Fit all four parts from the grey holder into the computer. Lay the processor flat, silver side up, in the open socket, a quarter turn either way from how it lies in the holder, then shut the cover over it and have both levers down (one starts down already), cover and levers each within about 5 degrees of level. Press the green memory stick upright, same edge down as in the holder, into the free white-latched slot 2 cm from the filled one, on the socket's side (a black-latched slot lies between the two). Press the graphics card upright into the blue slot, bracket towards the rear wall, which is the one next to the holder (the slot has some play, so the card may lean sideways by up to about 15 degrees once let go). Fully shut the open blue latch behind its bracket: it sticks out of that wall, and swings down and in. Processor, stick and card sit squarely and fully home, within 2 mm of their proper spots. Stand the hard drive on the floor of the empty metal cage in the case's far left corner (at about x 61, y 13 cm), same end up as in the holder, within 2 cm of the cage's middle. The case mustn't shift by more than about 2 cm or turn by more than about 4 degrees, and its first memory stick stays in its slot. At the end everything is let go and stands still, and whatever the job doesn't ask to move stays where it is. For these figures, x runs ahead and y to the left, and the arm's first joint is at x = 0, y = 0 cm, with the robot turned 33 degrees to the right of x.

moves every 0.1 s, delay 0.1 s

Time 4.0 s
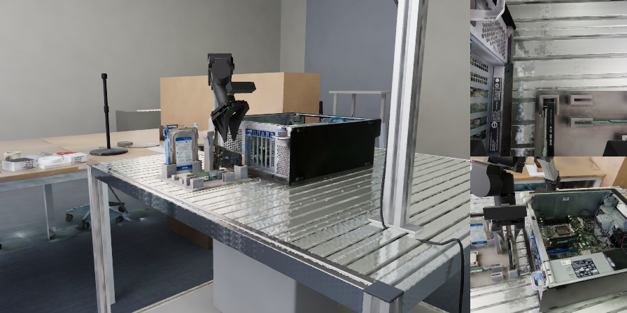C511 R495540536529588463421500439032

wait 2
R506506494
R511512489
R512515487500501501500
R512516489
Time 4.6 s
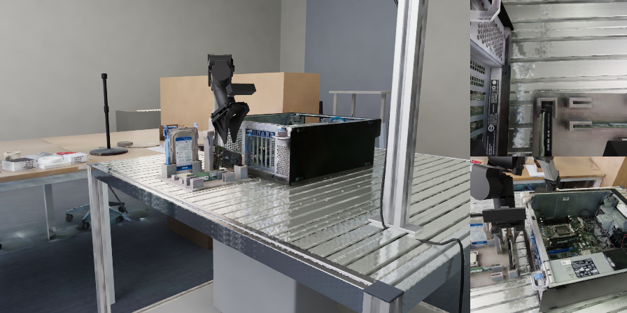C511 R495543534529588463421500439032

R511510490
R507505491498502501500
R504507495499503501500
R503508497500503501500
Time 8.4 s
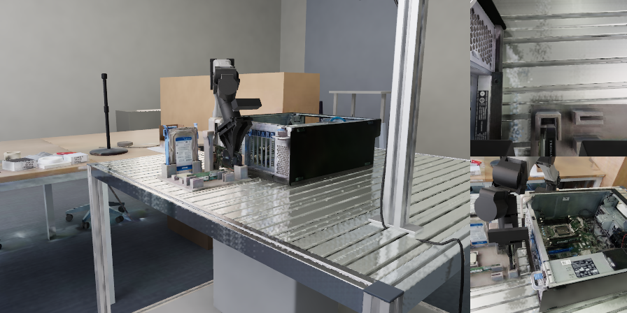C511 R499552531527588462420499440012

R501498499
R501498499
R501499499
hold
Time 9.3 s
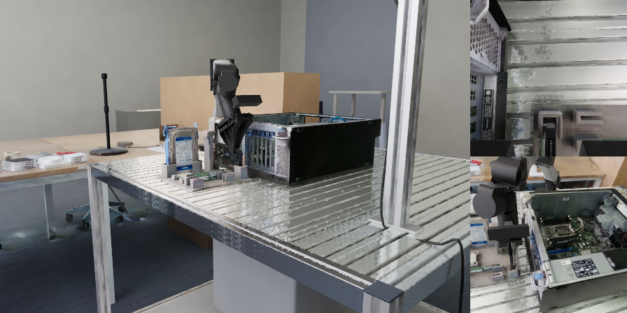C511 R499548532528589464421500439012

R500455505496499501490
R500450510493496502490
R499444519492492503490
R498427524487487503490
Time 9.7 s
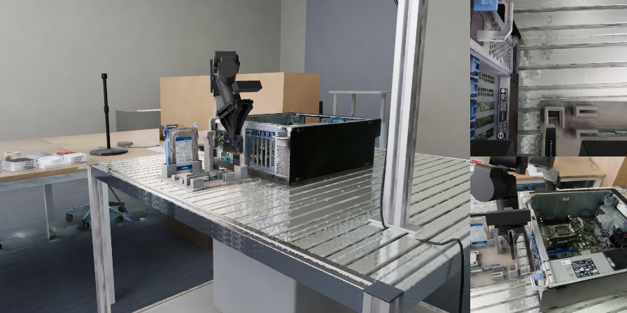C511 R499539534529589466421502438012

R499429515484489502490
R500427519483485503490
R501437528486482505490
R508450535489477506490
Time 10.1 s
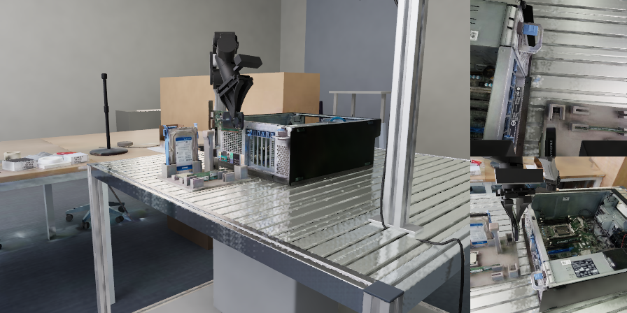C511 R499520539533585459428494430012

R516455537489474507490
R527463538491473507490
R533472537492473506490
R525481528494479505490
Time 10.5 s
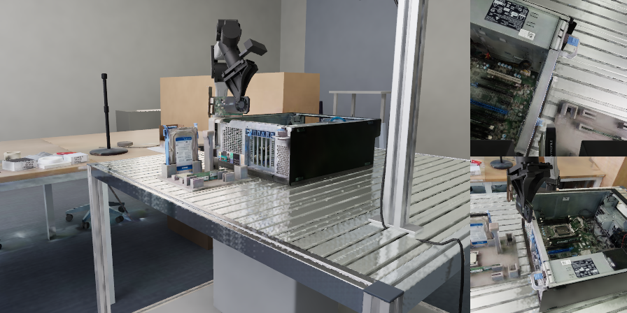C511 R505509550539584462447487416012

R524487527496480505490
R524489529496480506490
R522489526496482505490
R526488529495480504490
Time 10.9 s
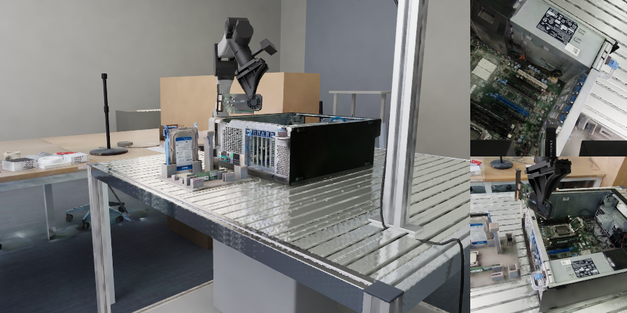C511 R514508557543585471465486407012

R527488530495480504490
R522489527495482504490
R525490528495481504490
R526493529495479504490
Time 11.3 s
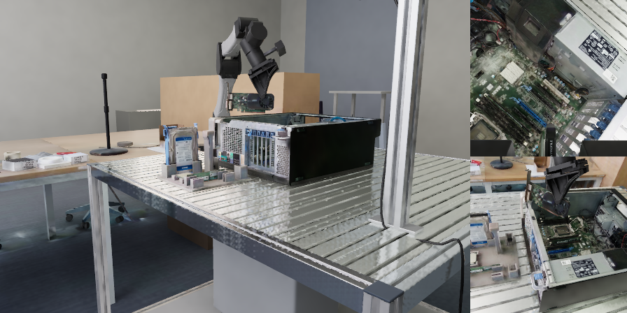C511 R524508564546586479483485403012

R521494526496482504490
R524496526496480504490
R525499526496479504490
R518498521496483503490
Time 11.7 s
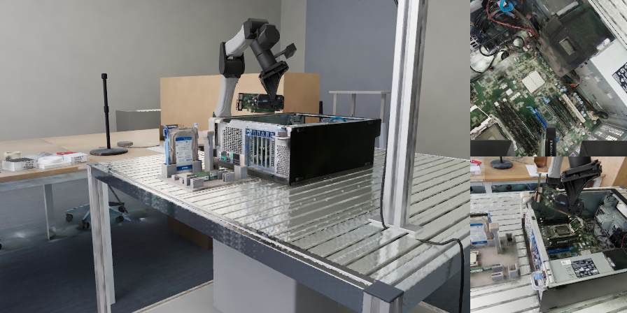C511 R533509570547587488502485401012

R518505518496481504490
R518512516497479504490
R516524511498475505490
R516534507499472505490
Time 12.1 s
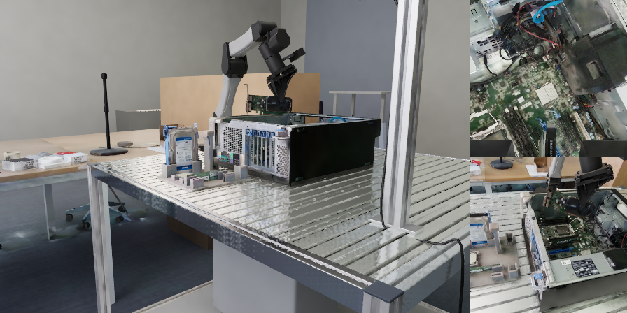C511 R540512575547588495521484404012

R508544498500474506490
R502551493501475507490
R499546491501479506490
R496543489500481504490
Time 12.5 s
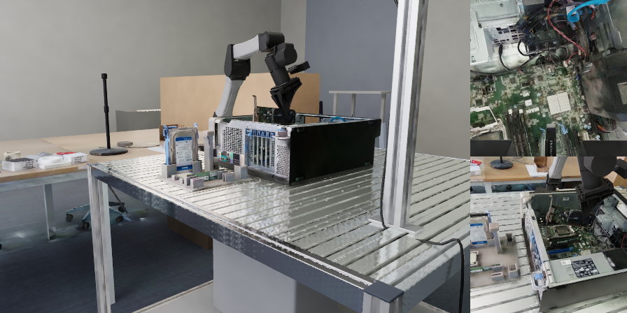C511 R544524575543590508544488411012

R495540490499484503490
R492538490499486502490
R491528493500490503490
R490524495500493502490
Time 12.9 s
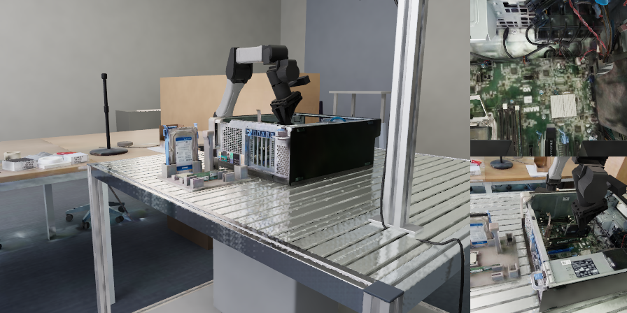C511 R544535572539591515556489418012

R491521495499495502490
R490521496499496502490
R490519497500497502490
R490518498500497502490
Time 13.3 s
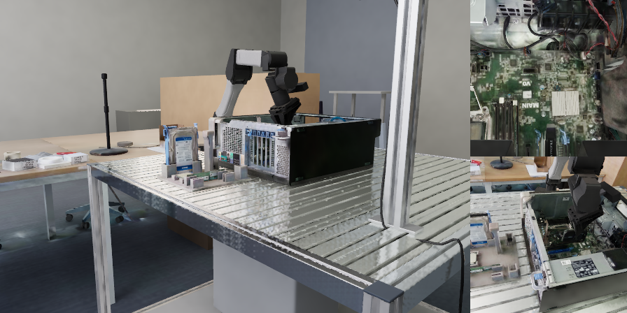C511 R543540570539591516559489420012

R491517499500498502490
R492517499500498502490
R493514501501498502490
R493513500
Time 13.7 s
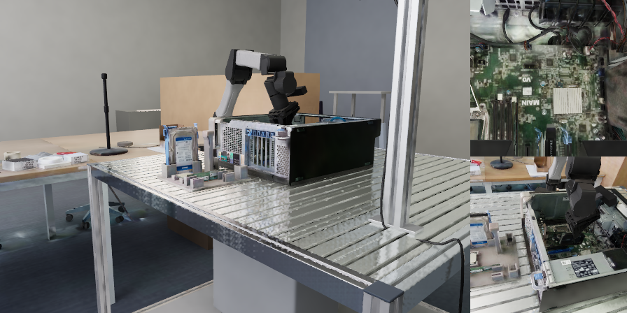C511 R542543569539591516560489421012

R493515500
R493515500
R493513502
R493511502
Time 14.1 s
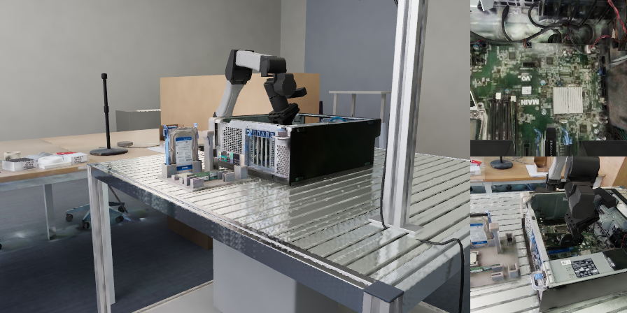C511 R541544569539591517560489421012

R493509501
R493508501
R494508501
R494506501
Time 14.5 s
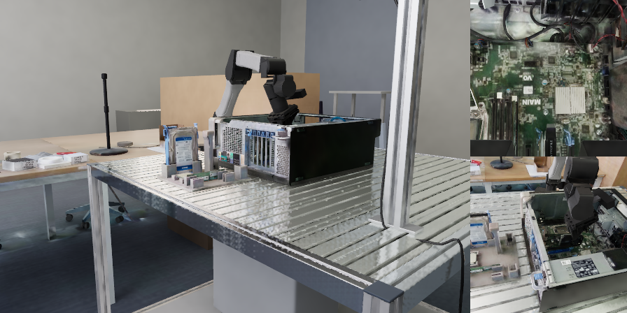C511 R541545569539591517560489421012

R496503500
R497501499
R498500499
R498499499
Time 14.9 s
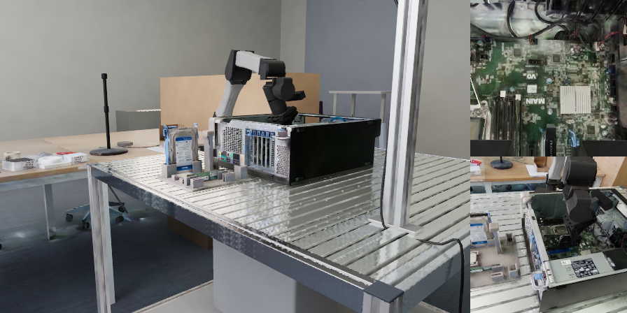C511 R540547570538591518561490422012

hold
hold
hold
hold
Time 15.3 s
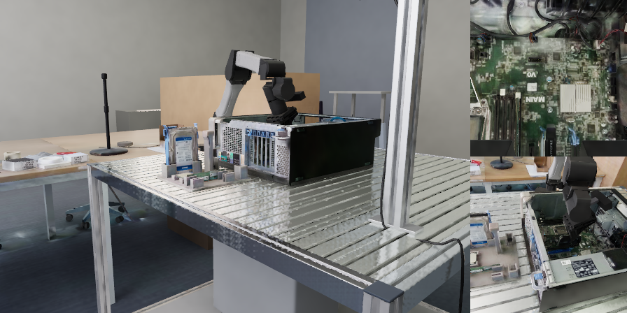C511 R540547569537591518561490422012

hold
R501499499
R501500498
R501501497
R500502497
R501504496
R501505496
R501505497
R501505498
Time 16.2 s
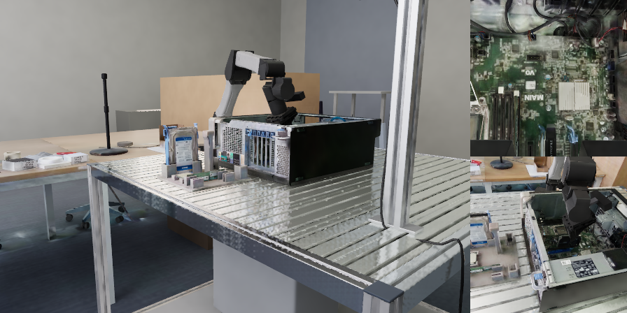C511 R540547569537591517561490422012

R501505498
R501505498
R501505498
R501504498
R501501498
R501501498
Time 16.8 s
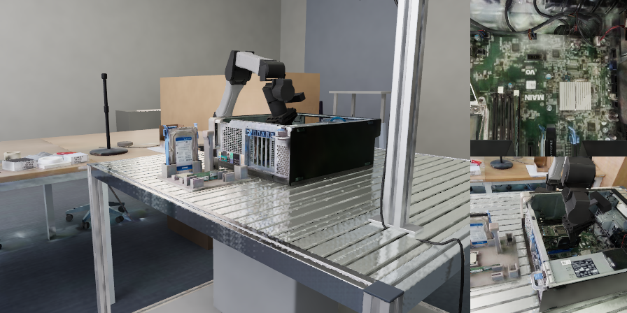C511 R540548569537591518561490422012

R501501498
R501501498
R501501498
hold
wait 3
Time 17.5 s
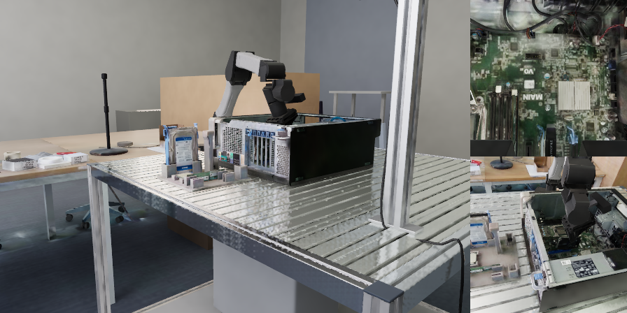C511 R540549568537591518561490422012

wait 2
R501500500
hold
R501501500
R502502500
R504502501
R504503501
R504504500
R503504500
R503503501
R503499502
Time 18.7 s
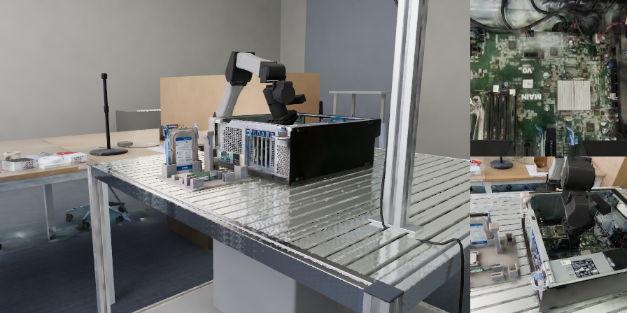C511 R540550568537591518561490422012

R502498502
R502498502
R502498501
R501498501
R501498501
R501498501
R501498501
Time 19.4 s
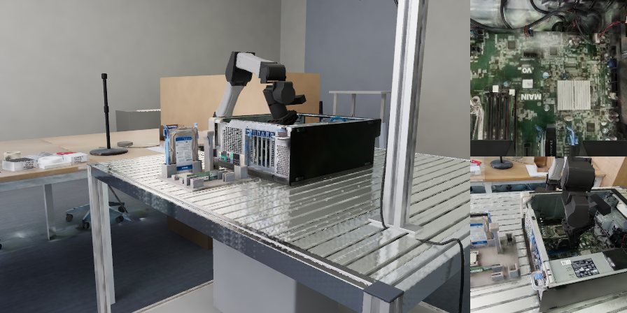C511 R540550568537591518561491421012

R501498501
hold
hold
R501498501
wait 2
R498500499
R496501498
R495501498
R494502496
R493504495
R494503496
R495503496
R495503496
R495503496
R495503496
R495503496
R495503496
R495503497
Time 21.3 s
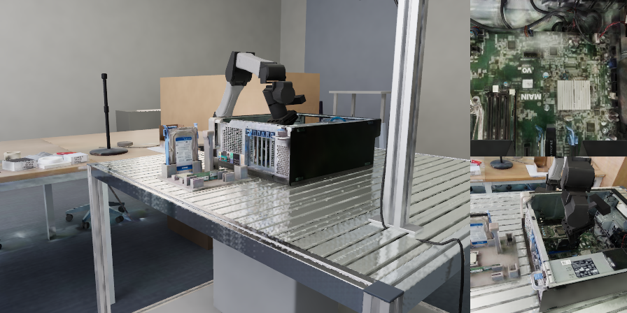C511 R540550568537591518561490421012

R496503497
R497503498
R497503498
R497503498
R498503498
R498503498
R498503498
R498502498
R498503499
R498503499
R498502499
R498502499
R498502499
R499502499
R499502499
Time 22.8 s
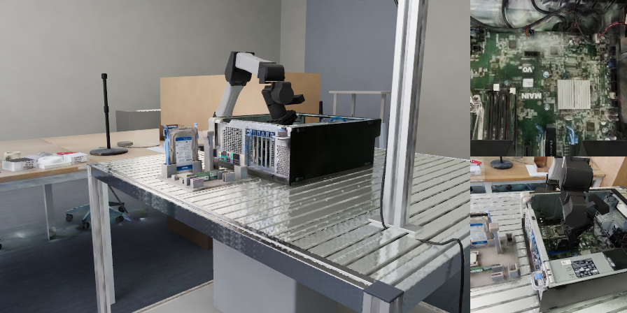C511 R539550567538590518561490422012

R501503498501501502509
R504503497502500503500
R506503495502500503500
R507503494502500504500
R507503495502500503509
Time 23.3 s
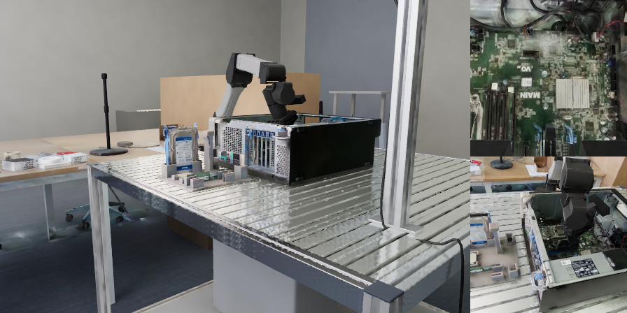C511 R540550566537591520562492422014

R507502497
R505502497
R503501498500501501509
R502501498
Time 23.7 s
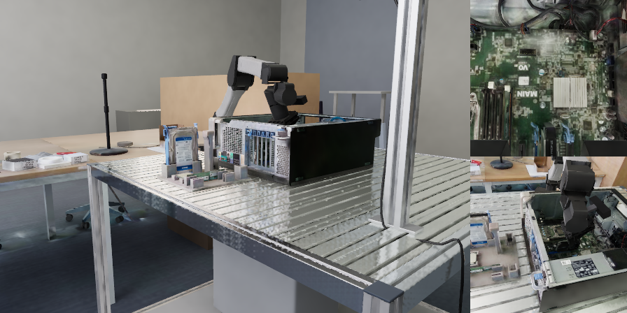C511 R540551565536591522562494422015

R502501499
R502501499502501500500
R501502498502501499500
R501501498503501498500
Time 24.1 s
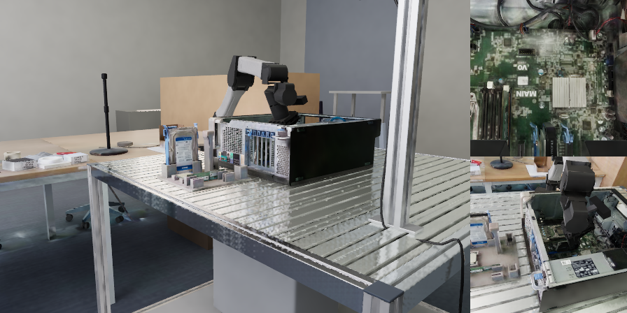C511 R540551565536591522562494421016

R500501499504501497500
R499501499504501496500
R499501499504501496500
R498502499504501496500
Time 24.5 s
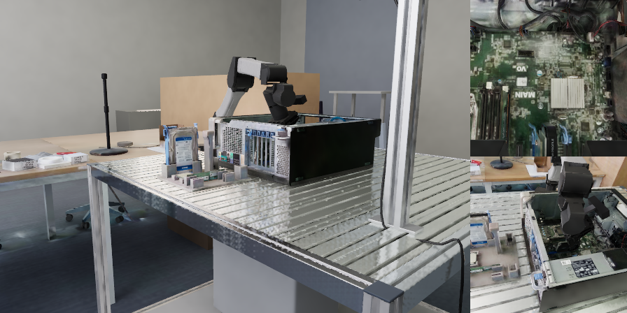C511 R540551565539589524562494422016

R498502499504501497500
R497502499504501497500
R497502499504501497509
R499501500504500497500
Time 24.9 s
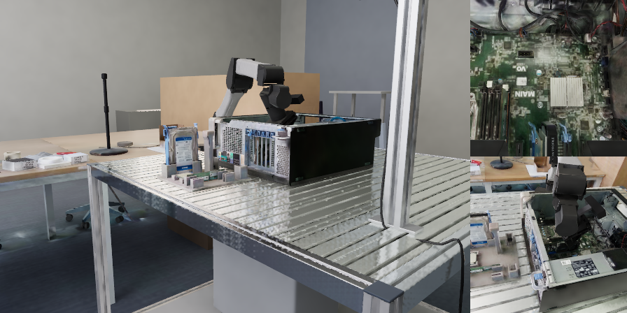C511 R540551564543586526561493421017

R499501500504500497500
R499501500503500498500
hold
hold
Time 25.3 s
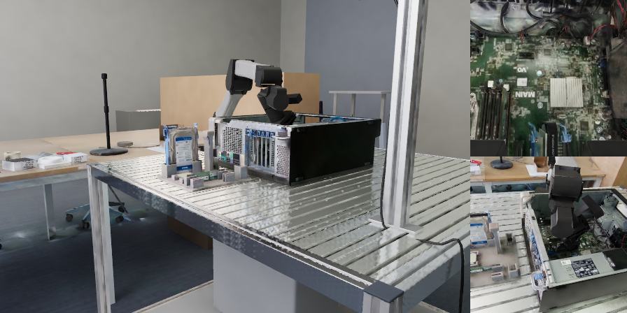C511 R539551564546584529561493421017

hold
hold
hold
hold
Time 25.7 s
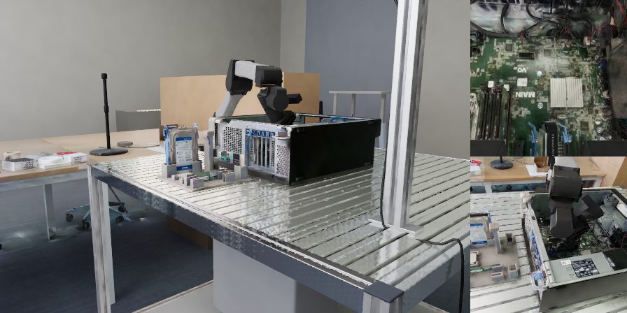C511 R539551564546584529561494421017

hold
R500500501501501501514
R500501501501501501514
R502498503501501499507
